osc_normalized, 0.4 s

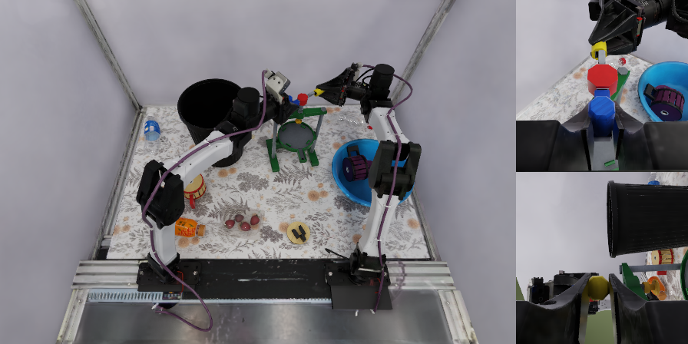R 532 -189 312, 40 92 -4, -4 -3 -100, 22. L 449 -94 327, 60 -80 -4, -80 -61 3, 16. Camera -177 8 961, 51 1 -86, 1 -100 -1

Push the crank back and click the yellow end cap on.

[-0.004, 0.002, 0.010, -0.004, -0.004, -0.002, 1.00, 0.000, 0.000, 0.000, 0.000, 0.000, 0.000, 1.00]
